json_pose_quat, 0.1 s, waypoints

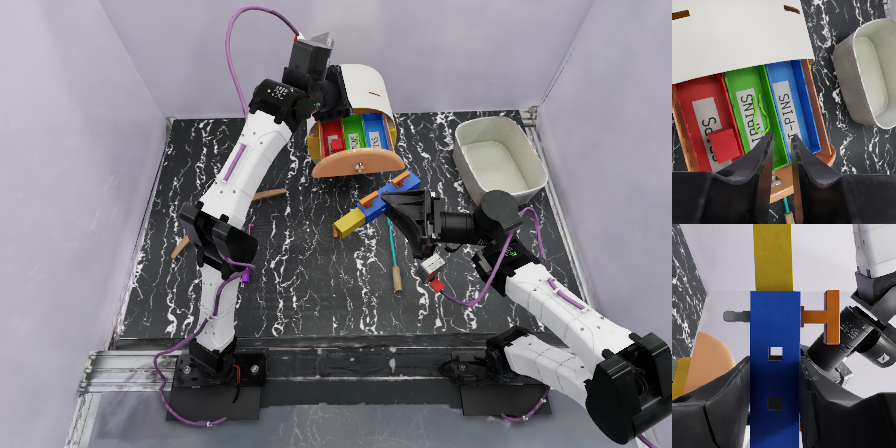R 230 -52 313, 9 100 3, -2 -2 100, 32. L 476 18 316, 71 -40 -57, -16 -89 43, 15. Camera -178 25 951, 50 2 -86, 0 -100 -3
{"right": {"position": [0.230, -0.052, 0.313], "rotation": [0.039, 0.024, 0.698, 0.715], "gripper": 0.032}, "left": {"position": [0.476, 0.018, 0.316], "rotation": [0.235, 0.886, 0.017, 0.398], "gripper": 0.015}}

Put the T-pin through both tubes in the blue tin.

{"right": {"position": [0.231, -0.052, 0.312], "rotation": [0.041, 0.026, 0.697, 0.715], "gripper": 0.000}, "left": {"position": [0.452, 0.027, 0.324], "rotation": [0.255, 0.891, 0.020, 0.374], "gripper": 0.014}}
